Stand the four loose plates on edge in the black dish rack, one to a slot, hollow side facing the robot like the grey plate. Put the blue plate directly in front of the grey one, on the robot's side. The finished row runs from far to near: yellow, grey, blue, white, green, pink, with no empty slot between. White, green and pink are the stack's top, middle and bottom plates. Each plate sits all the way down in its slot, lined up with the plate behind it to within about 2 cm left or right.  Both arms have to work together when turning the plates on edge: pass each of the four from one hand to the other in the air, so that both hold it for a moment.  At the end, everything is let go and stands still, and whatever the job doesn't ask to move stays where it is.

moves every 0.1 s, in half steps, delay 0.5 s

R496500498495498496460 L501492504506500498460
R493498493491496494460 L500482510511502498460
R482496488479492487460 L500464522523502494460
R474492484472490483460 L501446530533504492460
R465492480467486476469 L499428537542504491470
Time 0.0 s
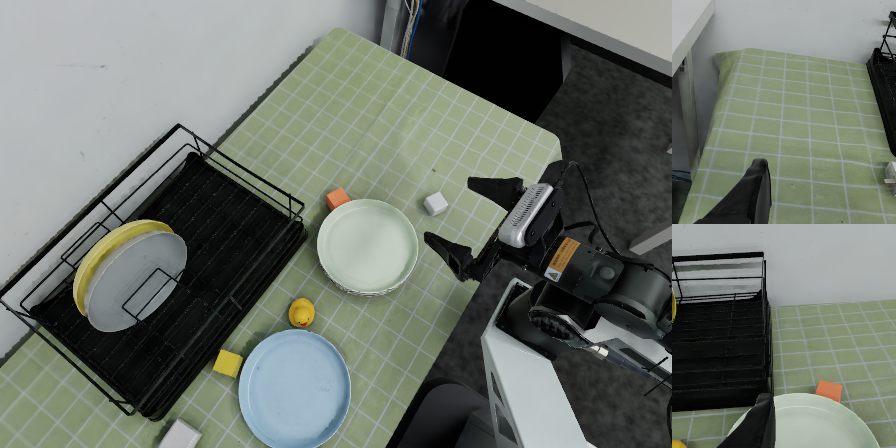C566 R539631315425531559563502578100 L454635187423536552551487585100

R459494479465486473485 L498420540547504487486
R453500477464486471500 L495416539550502485500
R448506477463488470500 L495416539552502484500
R444512475463488467500 L494418538551502482500
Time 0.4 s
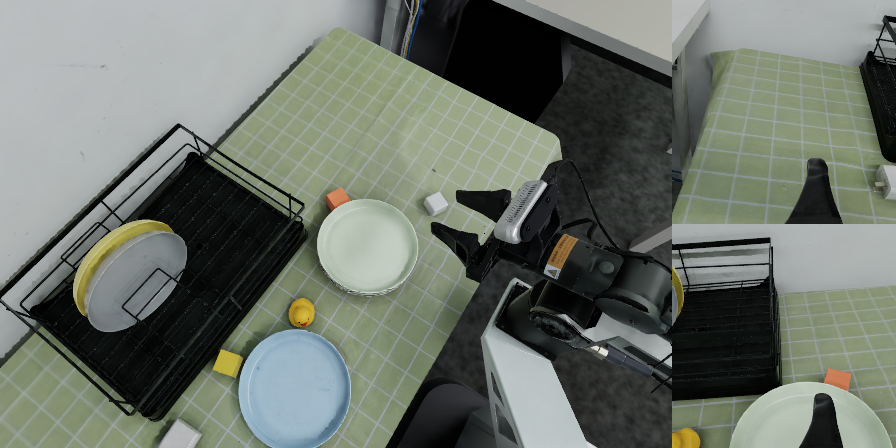C566 R538631314425538555561505579046 L454633188424535555552482584045

R440516473465490466500 L493418536551502482500
R438524469466490465500 L489418534550502481500
R434530467466490465500 L488420532550500481500
R435538464470490463500 L487422531547500480500
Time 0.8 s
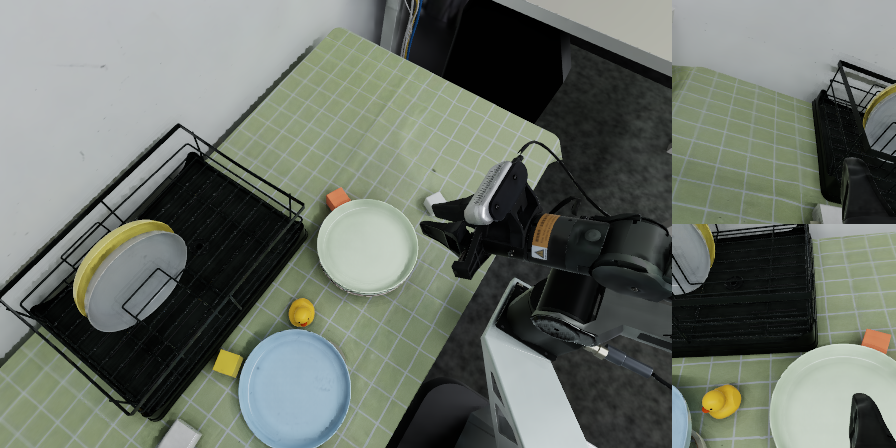C566 R531630311429558539555512583023 L454622194427526563551460576024

R436544459471490461500 L486426529547500480500
R457534469479492473500 L487444521534500486500
R461538468482496474500 L486448519533498485500
R458544463481494472500 L485448520533498485500
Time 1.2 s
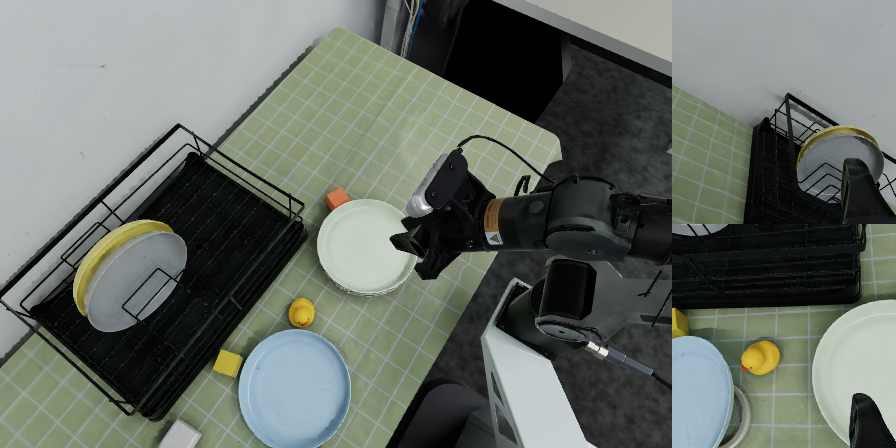C566 R521633306440577521552518583023 L453610199430516569547437562024

R460540466485494474500 L486452519530500484500
R464548461484496472500 L485450517532498486500
R466554458484496470500 L482452517532498483500
R468556456484496470500 L482454517530498484500
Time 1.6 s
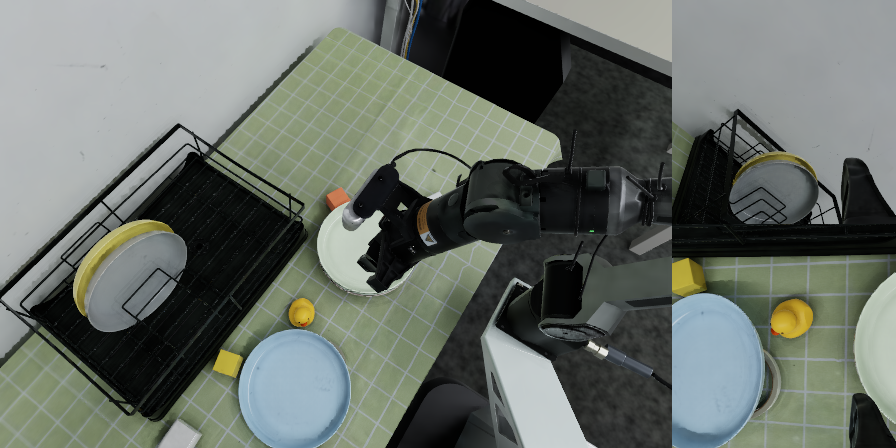C566 R512640301456589506552520583023 L451601203431507572541421547024

R472554459486496473500 L482454517530498484500
R480548463489496476500 L484458516529498485500
R485544467491496480500 L485462513525498488500
R488536472492498481500 L486468512522498490500
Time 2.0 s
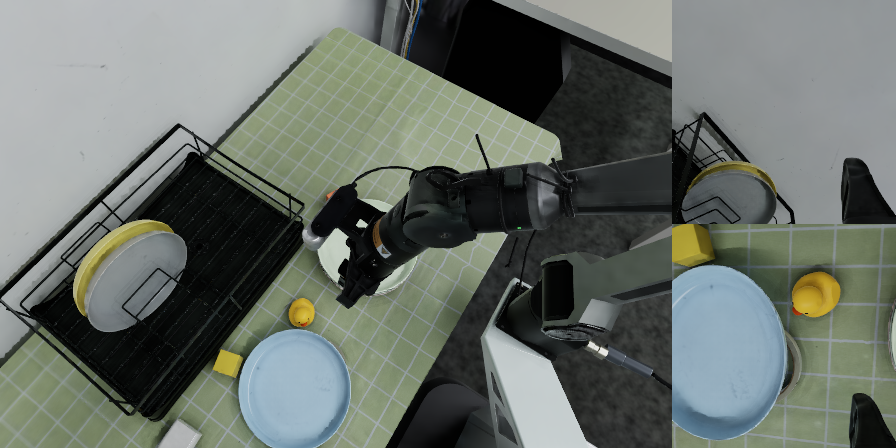C566 R505648295469595497552520583023 L449594206431501573534412534024

R494524480495500486500 L488476508516498492500
R496518483497500488500 L488476508516500492500
R498516487496500491500 L488476511518500490500
R498516487496498491500 L488476511518500490500
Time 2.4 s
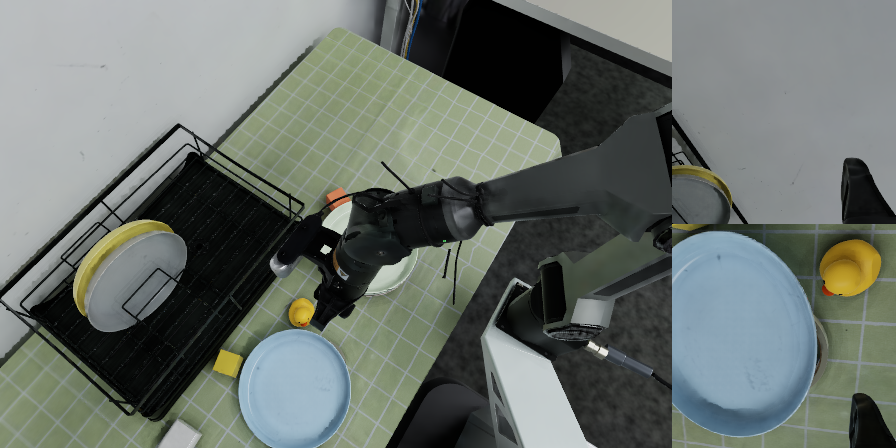C566 R500657288484598489552518583023 L447587209431496572526405519024

R498516487496498491500 L487476509514498493500
R499514488497498492500 L490478507511498495500
R500508493498500494500 L490478510511498495500
R502504496 L490480510513498494500
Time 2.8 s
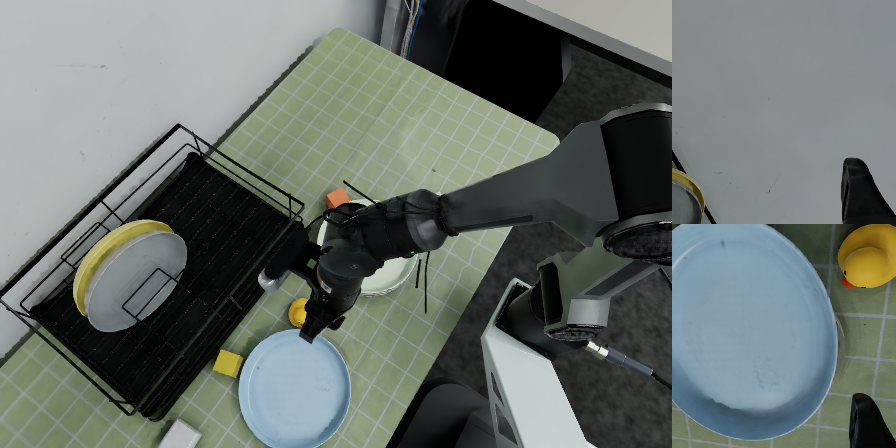C566 R499661286490599487553517583023 L446585210430494571521403512024

L490484507511498495500
L493488504506498498500
L495492503
L496492505
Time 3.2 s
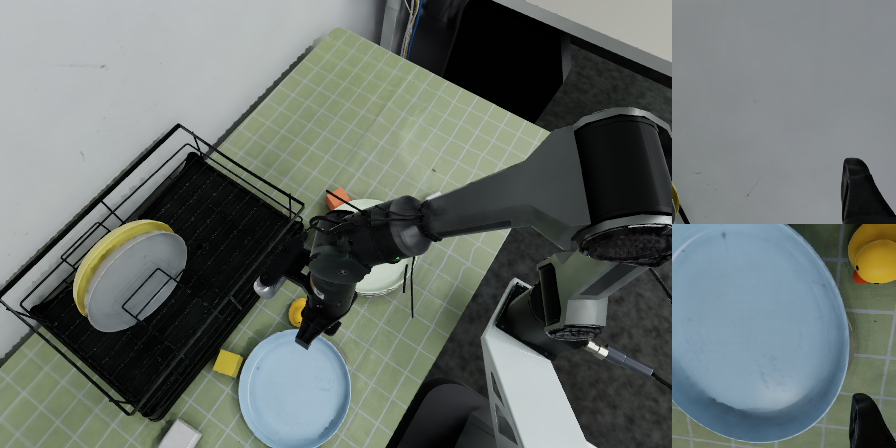C566 R498663284493599485553516583023 L444582211429492570517402505024

L497492502
L497494502
L497494502
L498496501
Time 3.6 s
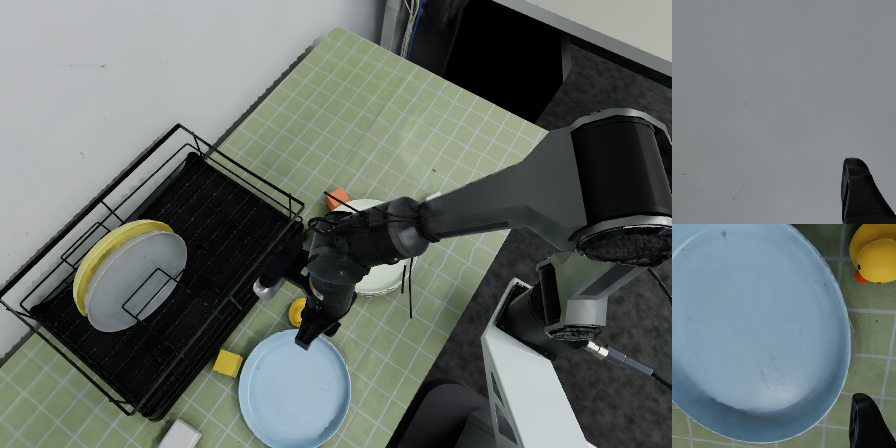C566 R498663284493599485553516583023 L443581211429490569515401501024

hold
hold
hold
hold
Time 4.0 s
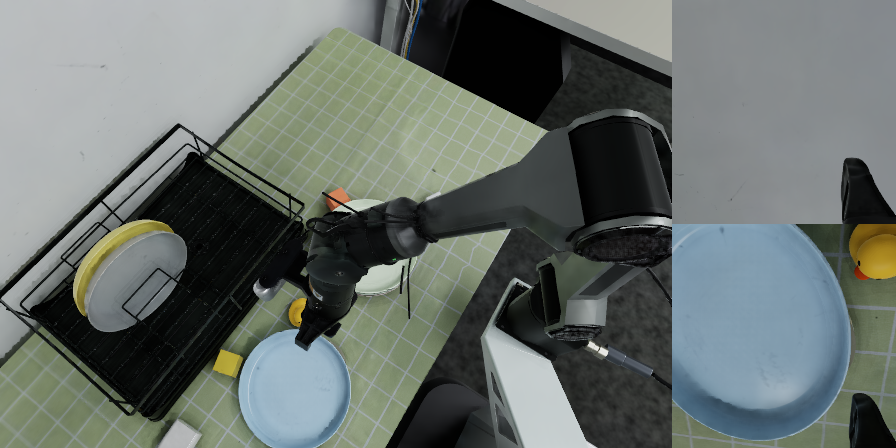C566 R499664284495599485553516583023 L443580212428490569515401501024

R496514498501500497500
R494528495
R490546490502498496500
R487554487505498497500
R482552491
R481544493504500502500
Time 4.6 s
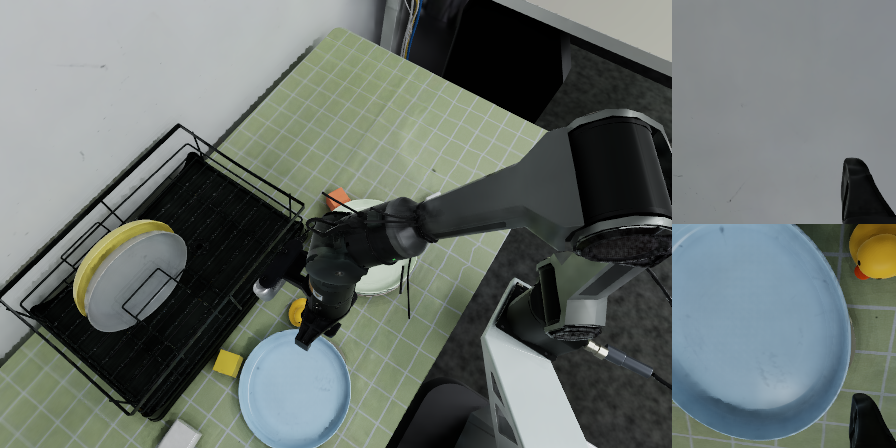C566 R498664284495599485553515583023 L443580212428490569515401501024

R484536498
R488530501
R488524501
R491518501502498503500
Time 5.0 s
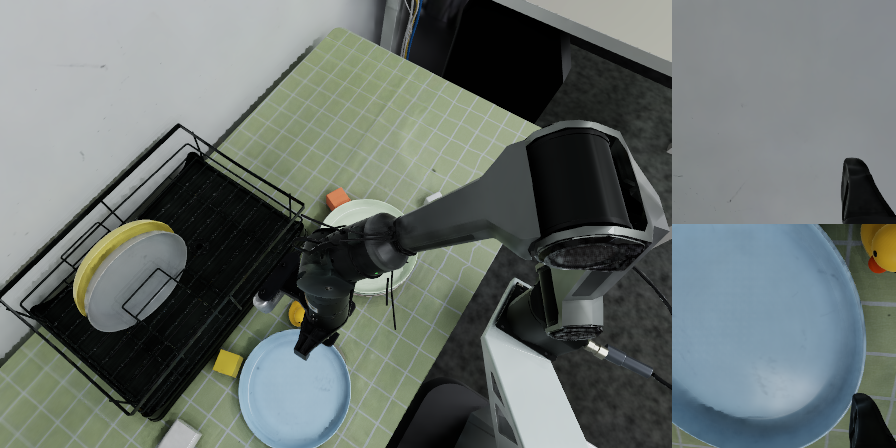C566 R499671281500599485554512584023 L443580212428490569515401501024

R494518502
R494518502
R493518500
R493516500
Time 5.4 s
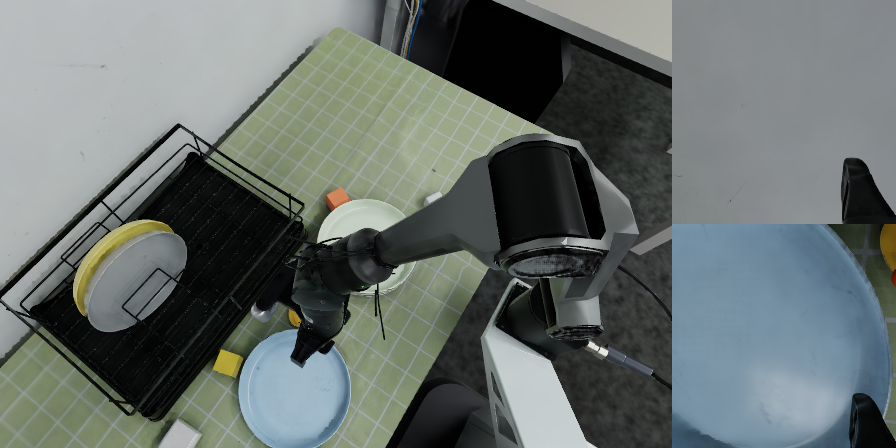C566 R497677280501599486554511583023 L443580212428490569515401501024

R494512502
R495506503
R497504502
R497502502
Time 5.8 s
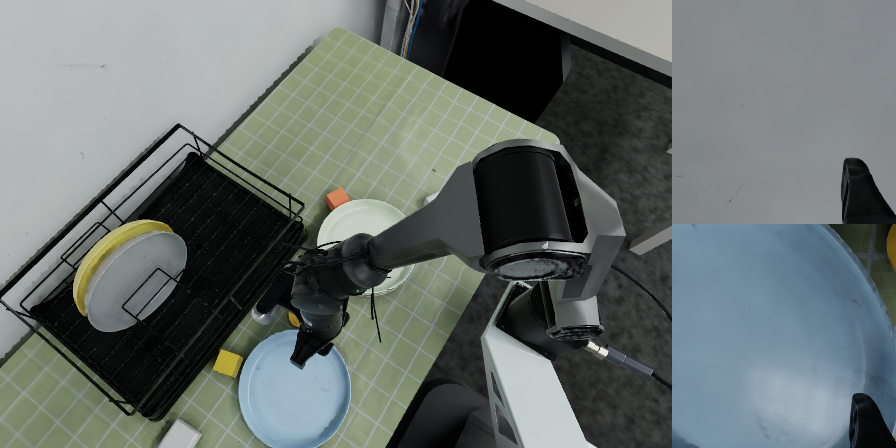C566 R497680280502599486554511584023 L443580212428490569515401501024

R497502502
R497502502
hold
hold
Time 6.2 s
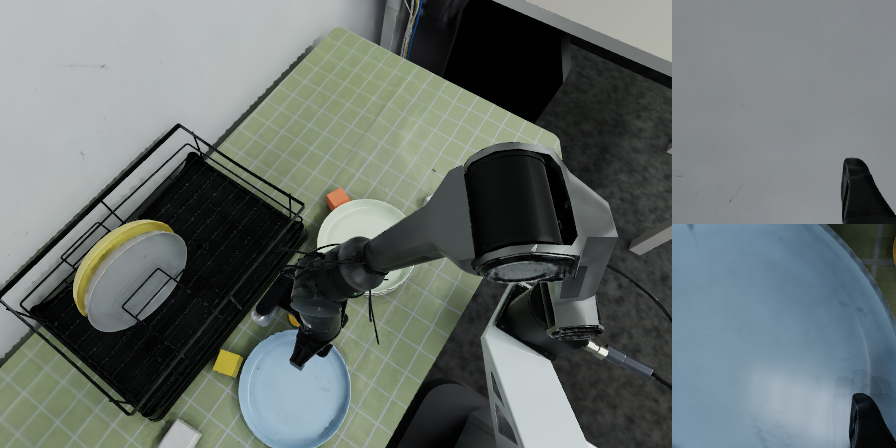C566 R497681280501599487554511584023 L443580212428490569515401501024

R503502501500500500477
R503502501502500499477
R503500501502500499490
hold
hold
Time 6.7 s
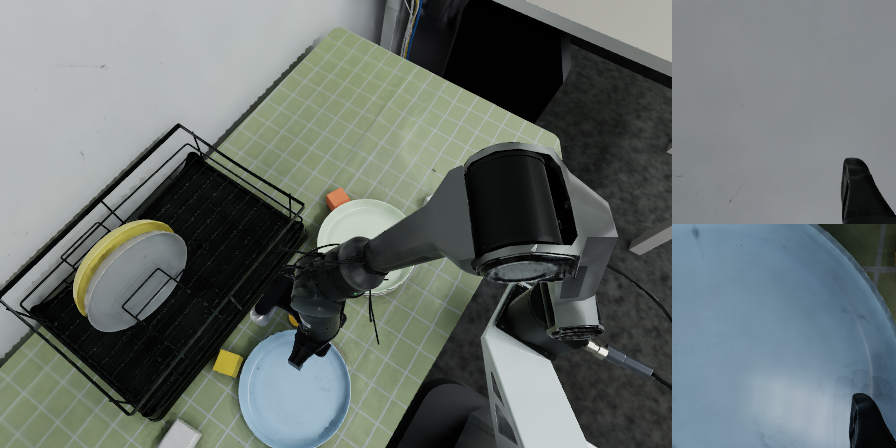C566 R496682280500599487553511584023 L443580212428490569515401501024

hold
hold
hold
hold
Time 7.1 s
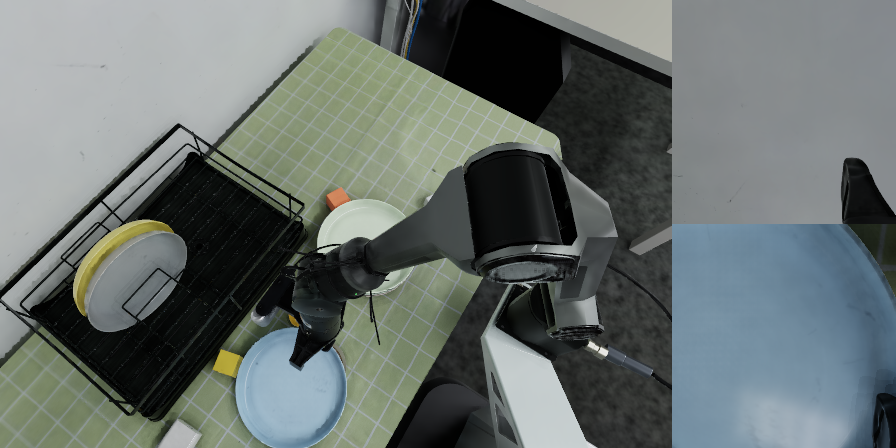C566 R496682280500599487553511584004 L443580212428490569515401501024

hold
R500486500 L498498508504502495500
R498472501 L498496516506504491500
R496446505 L498494533514508481500
